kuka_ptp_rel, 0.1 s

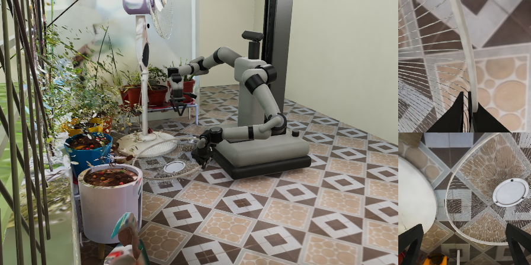R joints -30 65 -29 -125 -23 -53 -91, 358 -178 311, 0 2 -100, 2 100 2, 89. L joints 7 51 -13 -121 -44 -29 -86, 338 164 110, -11 -15 -98, -60 80 -6, 5. Camera 948 1680 896, -34 -88 -34, -93 36 0

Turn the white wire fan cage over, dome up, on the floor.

R: GRIP(88.9)
L: PTP_REL {A1 -2.37, A2 3.43, A3 -0.76, A4 -0.69, A5 7.20, A6 6.07, A7 -1.07}
L: GRIP(0.0)
